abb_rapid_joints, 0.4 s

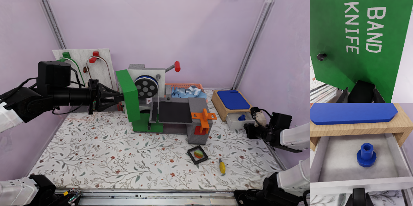R joints -20 84 22 23 -19 -14, 338 -471 51, 82 3 -57, 4 -100 0, 14. L joints -32 61 62 -25 29 -78, 243 150 325, 42 -84 -35, 15 -32 94, 34. Camera -174 6 647, 77 1 -64, 0 -100 -1
T_ROB_R: MoveAbsJ [-19.8,84.2,22.0,23.2,-19.4,-14.4], vmax, fine, tool0;
T_ROB_R: g_MoveTo 14.1;
T_ROB_L: MoveAbsJ [-31.6,61.4,62.1,-25.3,28.7,-78.1], vmax, fine, tool0;
T_ROB_L: g_MoveTo 34.1;

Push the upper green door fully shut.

T_ROB_R: MoveAbsJ [-24.0,75.6,16.2,19.0,-22.1,-18.2], vmax, fine, tool0;
T_ROB_R: g_MoveTo 10.8;
T_ROB_L: MoveAbsJ [-11.6,71.3,74.9,-49.3,54.5,-51.4], vmax, fine, tool0;
T_ROB_L: g_MoveTo 29.5;
